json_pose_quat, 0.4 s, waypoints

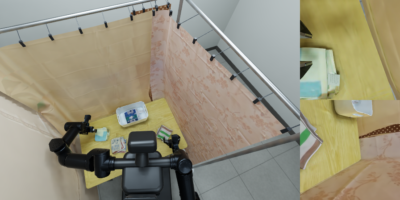R 262 -233 167, 82 11 -56, 14 -99 1, 107. L 346 501 78, 15 -11 -98, -4 -99 11, 40. Camera -88 -40 1470, 49 -1 -87, -2 -100 0
{"right": {"position": [0.262, -0.233, 0.167], "rotation": [0.029, -0.881, -0.064, -0.469], "gripper": 0.107}, "left": {"position": [0.346, 0.501, 0.078], "rotation": [0.055, 0.995, -0.015, 0.078], "gripper": 0.040}}

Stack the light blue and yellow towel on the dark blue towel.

{"left": {"position": [0.341, 0.497, 0.035], "rotation": [0.055, 0.996, -0.014, 0.076]}}
